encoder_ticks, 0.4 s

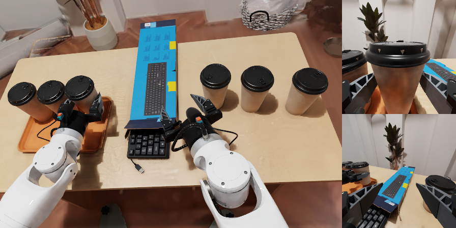R joints -99 -51 78 -115 34 17 3, 489 -137 174, 86 46 -22, 47 -88 0, 82. L joints 87 -73 -68 -90 -20 4 21, 573 176 103, 99 0 -14, 0 -100 0, 75. Camera 138 -210 703, 51 15 -84, 7 -99 -13
927,1464,2932,736,2436,2244,2085,82,3034,1221,1273,1026,1815,2092,2284,75

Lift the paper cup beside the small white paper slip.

887,1406,2929,810,2384,2154,2003,83,3021,1218,1274,1086,1816,2049,2266,65
